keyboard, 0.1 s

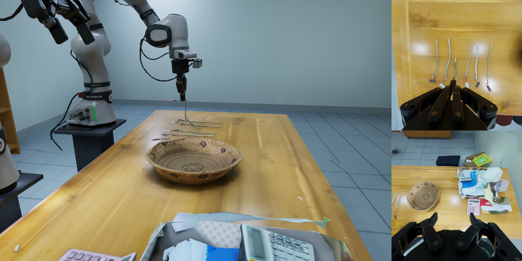R -218 4 539, 43 90 -9, -16 -2 -99, 89. L -59 249 1251, 6 100 -1, -14 0 -99, 5. Camera 391, 0 31 95, 100 0 0

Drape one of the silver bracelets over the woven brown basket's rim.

L> r20 x5
